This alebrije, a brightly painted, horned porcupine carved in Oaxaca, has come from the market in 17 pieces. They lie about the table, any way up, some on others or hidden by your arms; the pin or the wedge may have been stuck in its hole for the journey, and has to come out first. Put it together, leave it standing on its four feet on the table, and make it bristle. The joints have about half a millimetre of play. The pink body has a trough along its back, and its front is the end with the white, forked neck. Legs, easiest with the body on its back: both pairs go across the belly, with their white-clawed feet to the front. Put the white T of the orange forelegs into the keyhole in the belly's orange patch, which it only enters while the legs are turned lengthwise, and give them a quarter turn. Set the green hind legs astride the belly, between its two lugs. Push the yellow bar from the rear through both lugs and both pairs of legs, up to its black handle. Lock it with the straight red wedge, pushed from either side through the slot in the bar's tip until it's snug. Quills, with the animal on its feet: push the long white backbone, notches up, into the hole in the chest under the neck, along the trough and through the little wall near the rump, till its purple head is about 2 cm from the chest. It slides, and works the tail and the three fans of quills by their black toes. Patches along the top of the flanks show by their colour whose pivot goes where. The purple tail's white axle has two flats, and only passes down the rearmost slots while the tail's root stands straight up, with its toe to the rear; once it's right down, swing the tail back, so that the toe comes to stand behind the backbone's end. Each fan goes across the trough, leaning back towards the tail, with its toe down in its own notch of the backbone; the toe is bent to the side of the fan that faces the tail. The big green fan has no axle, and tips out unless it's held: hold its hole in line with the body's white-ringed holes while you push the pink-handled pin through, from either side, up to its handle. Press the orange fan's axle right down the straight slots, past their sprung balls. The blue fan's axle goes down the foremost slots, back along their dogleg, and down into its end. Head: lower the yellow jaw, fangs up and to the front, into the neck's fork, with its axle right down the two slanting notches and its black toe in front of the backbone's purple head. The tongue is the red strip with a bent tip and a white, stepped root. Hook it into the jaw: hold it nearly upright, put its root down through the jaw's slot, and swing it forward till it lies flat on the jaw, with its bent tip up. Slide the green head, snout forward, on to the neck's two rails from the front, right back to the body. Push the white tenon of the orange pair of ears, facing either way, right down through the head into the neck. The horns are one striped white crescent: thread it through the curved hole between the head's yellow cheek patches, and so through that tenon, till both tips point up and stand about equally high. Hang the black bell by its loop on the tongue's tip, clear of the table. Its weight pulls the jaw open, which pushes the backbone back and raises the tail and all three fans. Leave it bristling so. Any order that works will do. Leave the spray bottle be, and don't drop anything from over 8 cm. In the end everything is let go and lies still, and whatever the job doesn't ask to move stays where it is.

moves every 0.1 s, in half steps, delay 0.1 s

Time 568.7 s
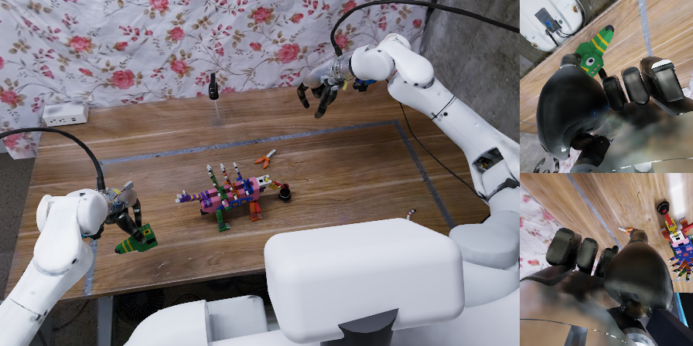C552 R534690454490599488545494411037e618655368 L429705369517596478460527587039e397658262

L545490511502526500490
L545492513504524503490
L560490517506532503490
L547492511504526503490
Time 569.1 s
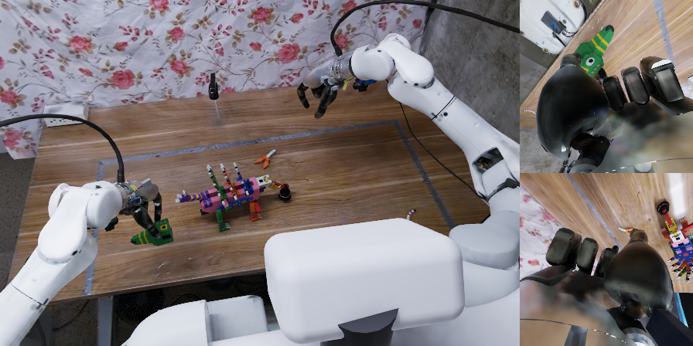C552 R534690454490599488545494411037e618655368 L440703372513597477478525594039e395654267

L543490513506526503490
L558490519508532503490
L570492519507538507490
L568492521507540509490
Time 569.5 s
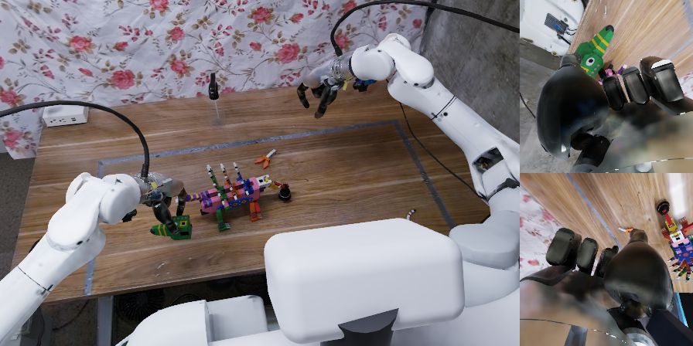C552 R534690454490599488545494411037e618655368 L451702375507598479497521598039e394650273

L568492521509540509490e494454564
L565494522510540512490e493480570
L565490524512538514490
L567478535516540515490
